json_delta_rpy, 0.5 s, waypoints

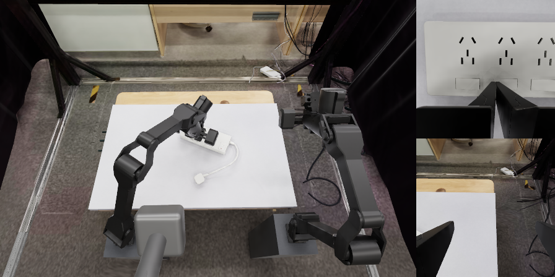R 349 -305 271, 75 1 -66, 2 -100 1, 86. L 386 54 48, 22 -9 -97, -40 -92 -1, 0. Camera -94 15 908, 48 -1 -88, -1 -100 0

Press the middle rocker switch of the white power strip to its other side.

{"right": {"position": {"x": 0.0, "y": 0.2, "z": -0.1}, "rotation": {"roll": 0.1, "pitch": 0.0, "yaw": 0.0}}, "left": {"position": {"x": 0.0, "y": -0.3, "z": -11.6}, "rotation": {"roll": -0.1, "pitch": -0.1, "yaw": -0.1}}}
